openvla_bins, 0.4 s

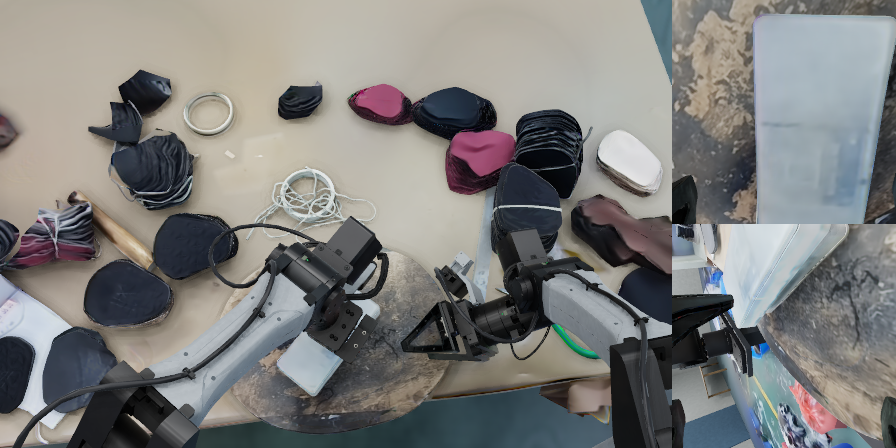R 125 174 939, -86 39 34, 46 27 84, 97. L -20 139 950, 4 32 95, 83 51 -21, 98. Camera 1017, 0 -40 -91

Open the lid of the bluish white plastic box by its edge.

128 128 129 128 128 128 255 129 128 129 128 127 129 255
